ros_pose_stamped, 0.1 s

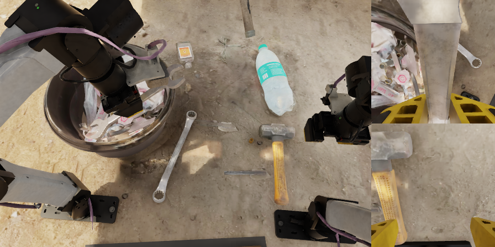R 197 -320 131, 7 1 -100, 0 -100 -1, 68. L 178 149 269, 11 -24 -96, -89 -45 1, 18. Camera -113 12 734, 48 4 -88, 8 -100 -1
right_pose: {position: {x: 0.1969, y: -0.3198, z: 0.1307}, orientation: {x: -0.999, y: -0.001, z: -0.035, w: 0.003}}
right_gripper: {position: 0.0681}
left_pose: {position: {x: 0.1780, y: 0.1489, z: 0.2691}, orientation: {x: 0.845, y: -0.518, z: 0.111, w: 0.077}}
left_gripper: {position: 0.0178}

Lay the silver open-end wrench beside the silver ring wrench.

right_pose: {position: {x: 0.1968, y: -0.3197, z: 0.1307}, orientation: {x: -0.999, y: -0.001, z: -0.034, w: 0.002}}
right_gripper: {position: 0.0682}
left_pose: {position: {x: 0.1512, y: 0.1377, z: 0.2601}, orientation: {x: 0.889, y: -0.442, z: 0.104, w: 0.058}}
left_gripper: {position: 0.0000}
